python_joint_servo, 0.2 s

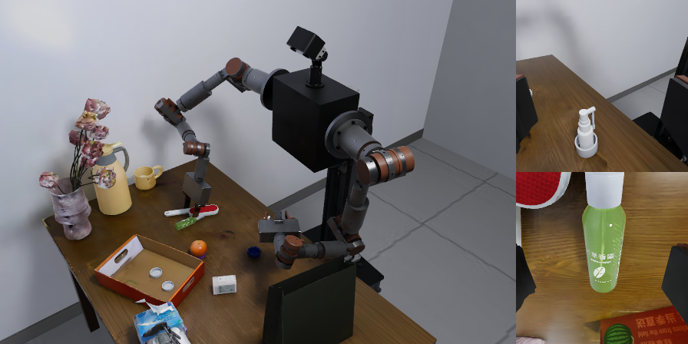R joints -45 58 22 -109 35 90 -105, 506 -240 71, 33 3 -94, -8 100 0, 70. L joints -85 -107 89 -118 -76 116 71, 311 119 207, -48 -87 -14, -88 48 -2, 69. Torso joints 552. Base. Head 0 50. Camera 1065 1203 1307, -44 -70 -56, -85 53 0
right.servo_j([-0.787, 1.018, 0.383, -1.906, 0.604, 1.571, -1.839])
right.gripper.move(0.070)
left.servo_j([-1.481, -1.860, 1.553, -2.061, -1.321, 2.027, 1.238])
left.gripper.move(0.069)
torso.move(0.552)
base.move(0.000, 0.000, 0.000)
head.move(0.000, 0.872)

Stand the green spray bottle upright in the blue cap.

right.servo_j([-0.792, 1.022, 0.383, -1.884, 0.593, 1.552, -1.848])
right.gripper.move(0.065)
left.gripper.move(0.068)
head.move(0.000, 0.870)
